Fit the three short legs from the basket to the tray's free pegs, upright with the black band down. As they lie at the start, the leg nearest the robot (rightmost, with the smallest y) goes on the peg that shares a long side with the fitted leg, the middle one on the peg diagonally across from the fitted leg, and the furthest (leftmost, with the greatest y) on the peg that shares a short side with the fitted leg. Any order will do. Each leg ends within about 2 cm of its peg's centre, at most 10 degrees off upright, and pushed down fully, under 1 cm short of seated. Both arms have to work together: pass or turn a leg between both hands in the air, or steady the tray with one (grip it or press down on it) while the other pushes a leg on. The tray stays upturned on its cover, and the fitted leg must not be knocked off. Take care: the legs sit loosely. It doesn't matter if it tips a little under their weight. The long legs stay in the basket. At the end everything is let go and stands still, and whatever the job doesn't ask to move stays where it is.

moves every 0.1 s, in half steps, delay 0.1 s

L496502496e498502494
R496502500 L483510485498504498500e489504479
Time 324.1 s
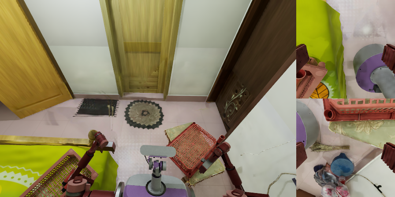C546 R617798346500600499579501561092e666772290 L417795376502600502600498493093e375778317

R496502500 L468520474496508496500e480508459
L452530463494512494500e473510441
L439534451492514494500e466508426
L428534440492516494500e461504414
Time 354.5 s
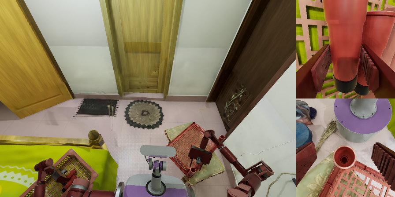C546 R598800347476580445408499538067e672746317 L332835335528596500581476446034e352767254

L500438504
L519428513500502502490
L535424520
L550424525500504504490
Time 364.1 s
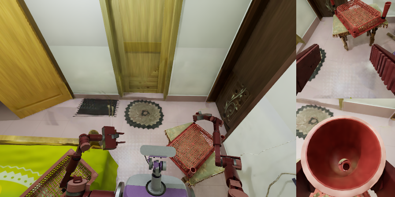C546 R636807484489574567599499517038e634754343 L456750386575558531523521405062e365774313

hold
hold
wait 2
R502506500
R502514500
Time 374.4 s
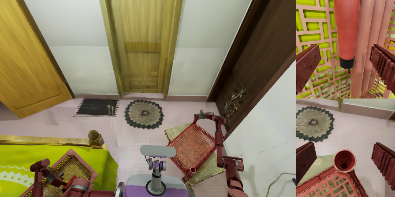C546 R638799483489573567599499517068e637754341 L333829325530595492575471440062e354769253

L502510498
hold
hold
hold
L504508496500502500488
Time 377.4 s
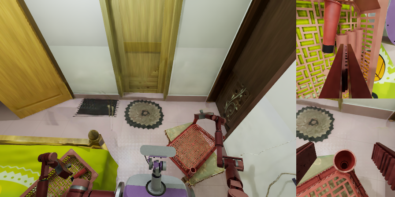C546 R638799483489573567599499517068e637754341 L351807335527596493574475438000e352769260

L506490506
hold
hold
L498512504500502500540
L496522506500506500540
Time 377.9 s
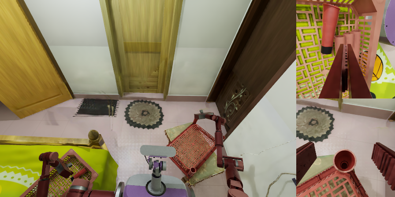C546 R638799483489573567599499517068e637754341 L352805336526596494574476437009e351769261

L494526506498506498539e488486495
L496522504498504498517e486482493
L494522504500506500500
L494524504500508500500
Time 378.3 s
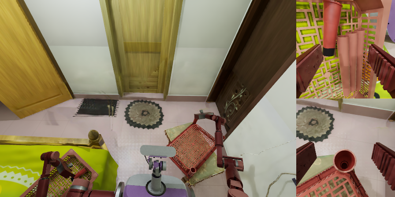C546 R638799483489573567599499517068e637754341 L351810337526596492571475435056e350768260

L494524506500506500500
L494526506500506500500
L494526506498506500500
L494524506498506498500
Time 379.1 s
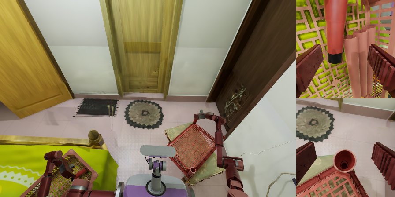C546 R638799483489573567599499517068e637754341 L349820339526596488565474429056e350768262

L498516504
L498514504500504500500
L496512504
L496512504500502500500
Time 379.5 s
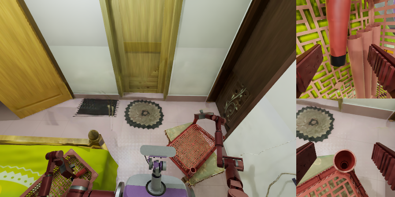C546 R638799483489573567599499517068e637754341 L348823340526596488563474427056e350768263

L498510502
L498508502500502500500
L498508502
L498508502500502500500
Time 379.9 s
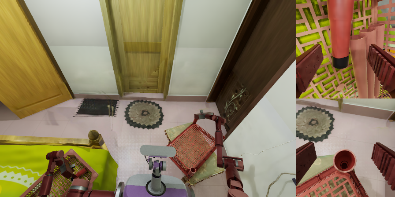C546 R638799483489573567599499517068e637754341 L348825341526596487562474426056e350768264

L498508502
L498506502500502498500
L500504502
L500504502
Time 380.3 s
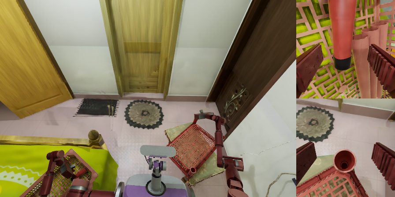C546 R638799483489573567599499517068e637754341 L347827341526596487561473425056e350768264

L498504502500502500500
L498504502
L500506502
L500506500
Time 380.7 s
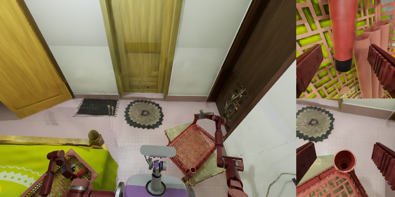C546 R638799483489573567599499517068e637754341 L347828341526596486560473425056e350768265

L500504500500502500500
L498504502
L498504502
L500504502
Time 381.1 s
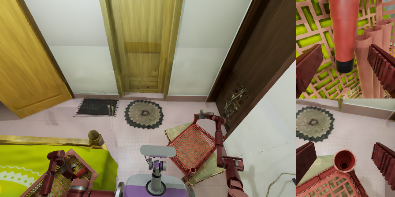C546 R638799483489573567599499517068e637754341 L347829341526596486559473424056e350769265

L500504502498502500500
L498504500
hold
hold
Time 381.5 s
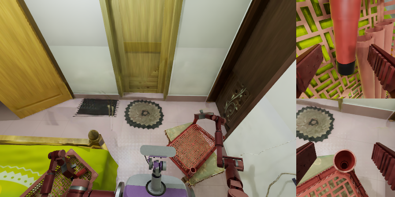C546 R638799483489573567599499517068e637754341 L347830342526595485558472424056e350769266

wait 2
L502510498500500502494
L506522494498500504494
L504516496
L504514498
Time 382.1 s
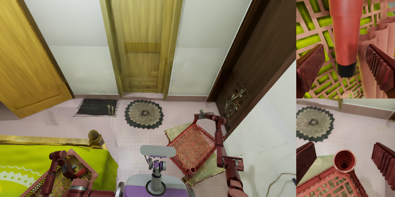C546 R638799483489573567599499517068e637754341 L347832341524596485559473424051e350769265

L504520496
L506520496
L506516498
L504512498500500500494
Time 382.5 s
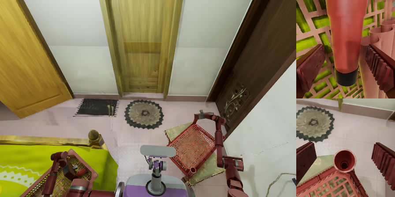C546 R638799483489573567599499517068e637754341 L348836341524596485559473424051e352770265

L502510498500500500494
L500506498500500500460
L500502500500500500460
L500502496498500500467
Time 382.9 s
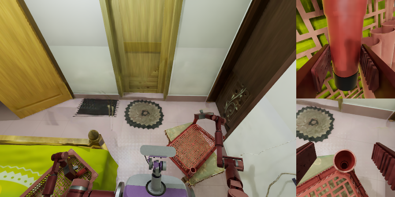C546 R638799483489573567599499517068e637754341 L348837341524596485558473423034e352770265

L500496498500500500467
L500500498500500500467
L496490494
L492478492
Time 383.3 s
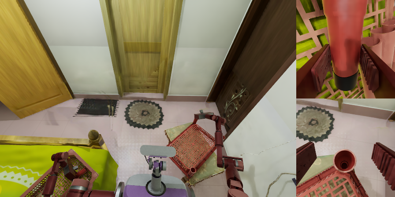C546 R638799483489573567599499517068e637754341 L349837340524596485558473423034e352770264

L485460487
L481448483
L495436484
L511428483502500500490
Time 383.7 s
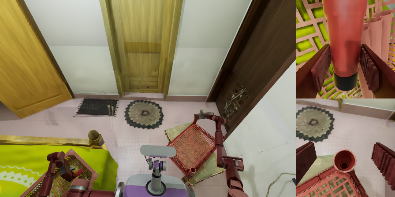C546 R638799483489573567599499517068e637754341 L346828337524596484558473423034e350767262

L533426488504502502490
L550426491504504504490
L556424493
L556424493504502502490
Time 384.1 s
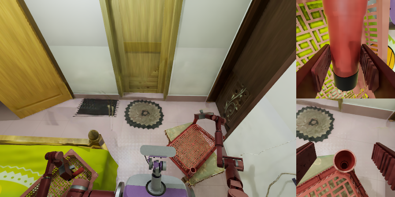C546 R638799483489573567599499517068e637754341 L354812335523596486558475422034e348765260

L532456498
L506492500e490488495
Le490488495
hold
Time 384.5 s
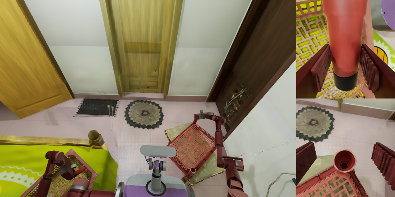C546 R638799483489573567599499517068e637754341 L359804334522597488557478421034e347765260

hold
hold
R476498501500496500500e494500502
R412494501500480502500e482502505
R326486498502460506500e465506510
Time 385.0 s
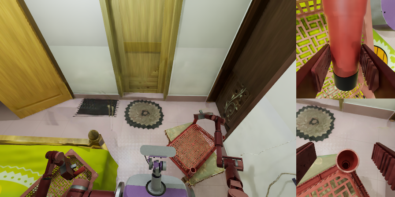C546 R633800482487574566598499521068e635755342 L359804334522597488557477421034e347764260

R249474485507442510500e447510513
R189454460511428511500e433510514
R147436424515418513500e423508515
R291458446511450509500e454504509
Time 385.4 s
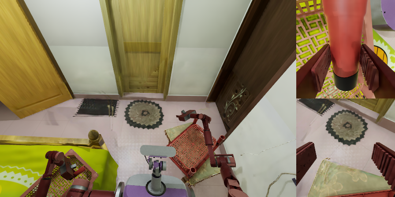C546 R586795478458569559582502557068e626756344 L359804334522597488557477421034e347764260

R293444422513448511500e450502507
R193406354523416517500e424500508
R293434394515444513500e446498507
R312428375515446515500e446496505
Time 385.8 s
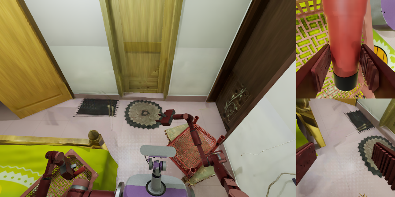C546 R523778454424556533539497592068e610757346 L359804334522597488557477421034e347764260

R256392302527420522500e428494504
R342430363517448515500e450496501
R376428365517454515500e456494501
R351404308523436523500e442492499
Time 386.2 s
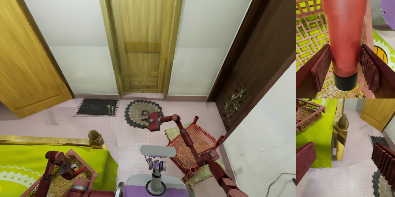C546 R485761424410543505498485599068e599755346 L359804334522597488557477421034e347764260

R364402302521438525500e442492497
R413426349517454521500e458494496
R455458410511474511500e476496497
R484484467502492504500e492498498
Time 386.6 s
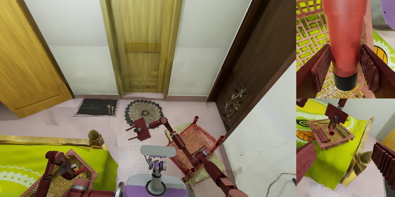C546 R462744388408530474465468588068e590754346 L359804334522597488557477421034e347764260

R498498494
hold
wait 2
L521500523506502496490e503506510
L581496581523510485490e514524535
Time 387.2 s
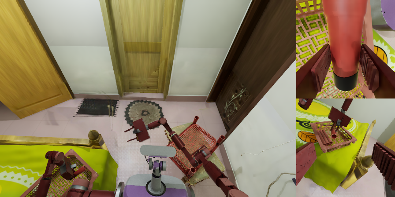C546 R461743386409530473463467587068e589754346 L359804334522597488557477421034e347764260

L655478645544520471490e528542568
L719442682558526461490e540550596
L759396683563530452490e545548616
L773356654563532448490e549538625
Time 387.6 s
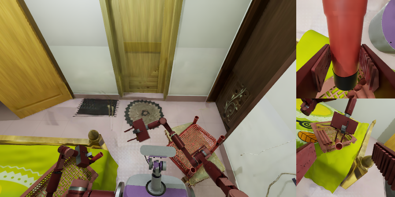C546 R461743386409530472463467587068e589754346 L397796366545588515540495409034e353772276

L751338610555530453490e549524619
L696354563542526464490e540512600
L618406527525516477490e526504563
L543462510510506491490e509500523
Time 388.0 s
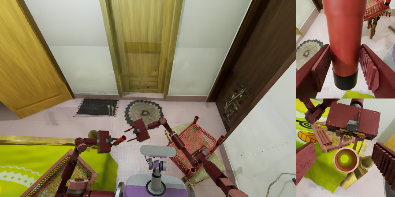C546 R461743386409530472463467587068e589754346 L442767386572562530524518405034e362777297

L506494502
L500498500
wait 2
L508488496
L514478493
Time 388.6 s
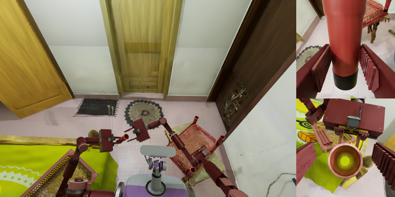C546 R461743386409530472463467587068e589754346 L448762387575558531523521405034e363777301

L524464497
L536452498
L530460500
L522470501
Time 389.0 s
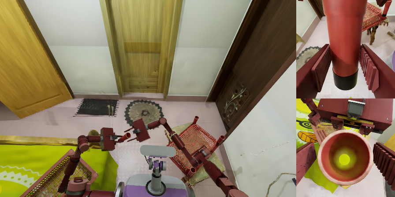C546 R461743386409530472463467587068e589754346 L453754386575558531523521405034e364775307

L510486499
hold
hold
hold
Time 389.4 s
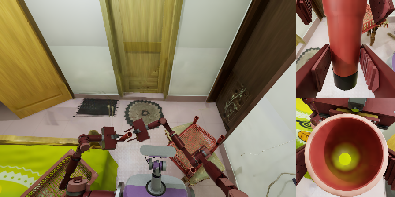C546 R461743386409530472463467587068e589754346 L455751386575558531523521405034e365774311

R500498500500500500460
R500498500500500500460
R500500500500500500460
R500500500500500500463
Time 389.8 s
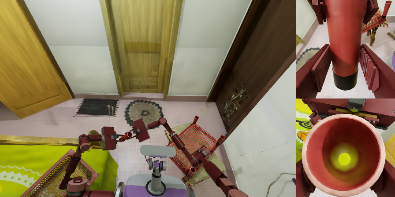C546 R461743386409530473463467587038e589754346 L455752386575558531522522405034e365774311

R500500500500500500463
R500500500500500500463
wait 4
L500502500500500500529
L500502500500500500529
L500500500500500500521
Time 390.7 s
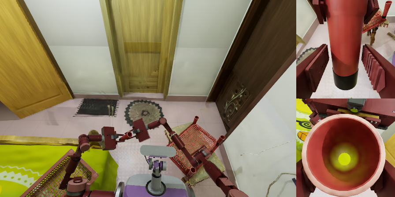C546 R461743386409530473463467587038e589754346 L455752386575558531523521405041e365774311

hold
hold
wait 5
R529538516500502492490e520504501
R607626552500508470490e572512502
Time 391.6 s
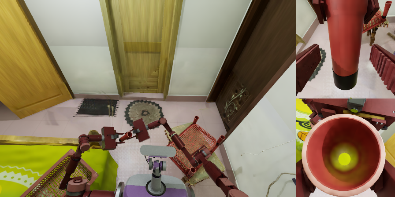C546 R462744386409531473463467587038e591754346 L455752386575558531523521405062e365775311

R709718584499516444490e632518496
R647644556498512462490e590510495
R691652549495514456490e607506486
R791704547492518436490e651502473
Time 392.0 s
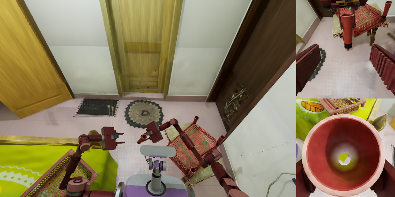C546 R495778399420557480462480590038e610757345 L455752386575558531523521405062e365775311

R706636532494514458490e603500478
R671592512494512466490e581494477
R656578503494510468490e571492480
R586538503497506484490e537494488
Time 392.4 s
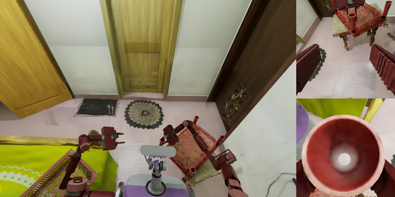C546 R539806404441579483468496595038e630756341 L455752386575558531523521405062e365775311

R514506499
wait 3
R500506500
R502510502
R502512502
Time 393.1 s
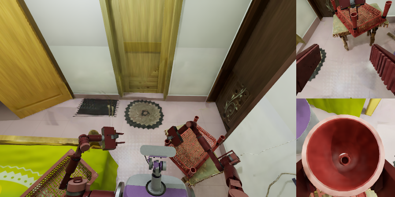C546 R546810404444581483469498595038e635756339 L455752386575558531523521405062e365775311

R500512502
R500510502
R500508502
R500506502
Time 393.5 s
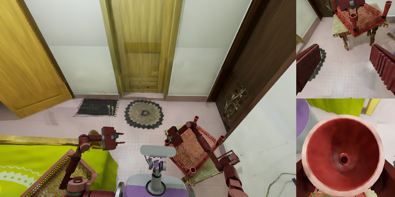C546 R546812405444581483469498595038e634756339 L455752386575558531523521405062e365775311

R502506500
R500506500
R500506500
R500506500
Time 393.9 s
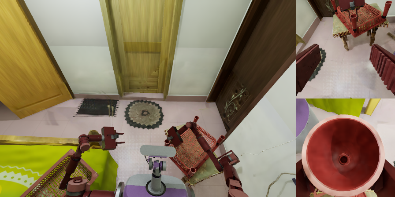C546 R546813405444581483469498595038e634757339 L455752386575558531523521405062e365775311

R500506500
R500504500
R500504500
hold
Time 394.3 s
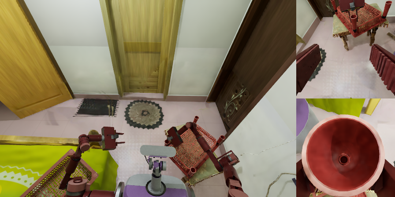C546 R546814405444581483469498595038e634757339 L455752386575558531523521405062e365775311

R500504500
R500504500
R500504500
R500506500
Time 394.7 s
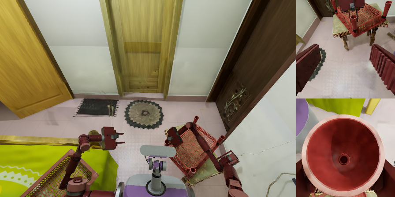C546 R546815405444581483469498595038e634757339 L455752386575558531523521405062e365775311

R500506500
R500504500
R500504500
hold
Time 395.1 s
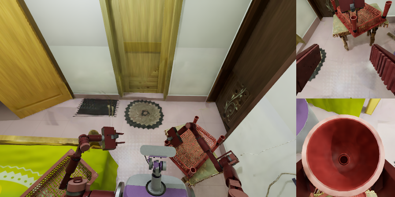C546 R546816405444581483469498595038e634757339 L455752386575558531523521405062e365775311

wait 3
R502502500
R502504498
R502504498
R502504500
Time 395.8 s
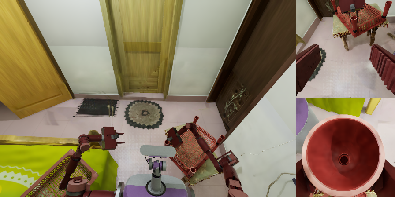C546 R546817405444581483469498595038e634758339 L455752386575558531523521405062e365775311

R502504500
R502504498
hold
R500502500
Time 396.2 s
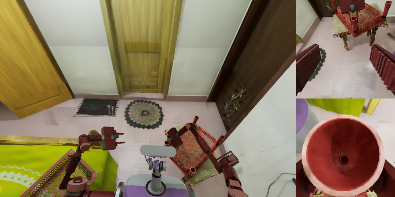C546 R547817405444581483469498595038e634758338 L455752386575558531523521405062e365775311

R500504500
R500506500
R500504500
R500504500
R500504500
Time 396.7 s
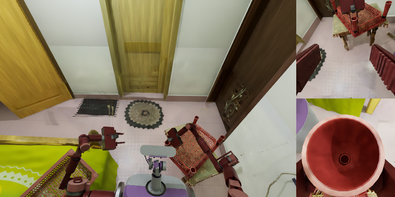C546 R547818405444581483469498595038e634758338 L455752386575558531523521405062e365775311

R500504500
hold
R500504500
R500504500
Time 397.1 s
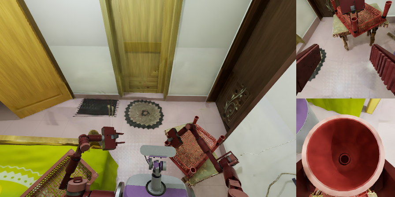C546 R547819405444581483469498595038e634758338 L455752386575558531523521405062e365775311

R500504500
R500506500
R500506500
R500504500
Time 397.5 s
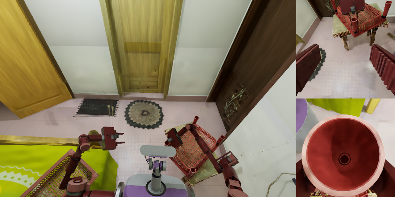C546 R547820405444581483469498595038e633759338 L455752386575558531523521405062e365775311

R500504500
hold
R500502500
R500504500
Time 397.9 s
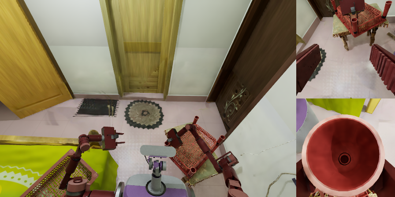C546 R547821405444581483469498595038e633759338 L455752386575558531523521405062e365775311

R500506500
R500504500
R500504500
R502506500
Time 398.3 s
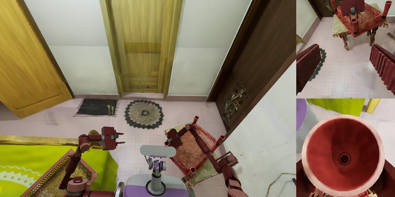C546 R547822405444581483469498595038e633759338 L455752386575558531523521405062e365775311

R500506500
R500504500
hold
hold
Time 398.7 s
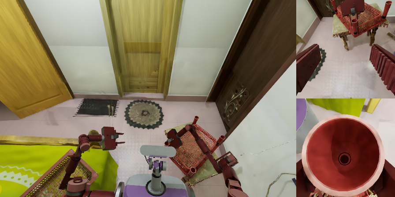C546 R547823405444581483469498595038e633759337 L455752386575558531523521405062e365775311

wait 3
R500500500500500500531
R500500500500500500531
R500500500500500500522
hold
hold
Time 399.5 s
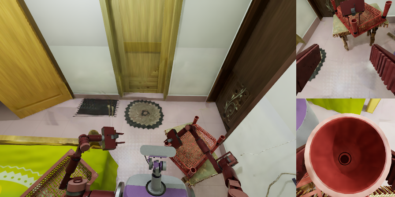C546 R547823405444581483469498595068e633759337 L455752386575558531523521405062e365775311

hold
R500482500
R502464500
R504440502
R506420504
R506414504
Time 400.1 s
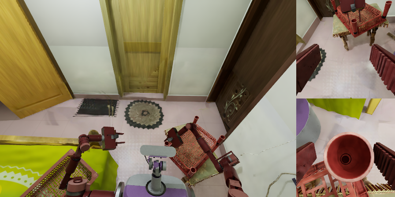C546 R547814404444581483469499595068e635757338 L455752386575558531523521405062e365775311

R508414504
R504452502
R502490502
R500500500
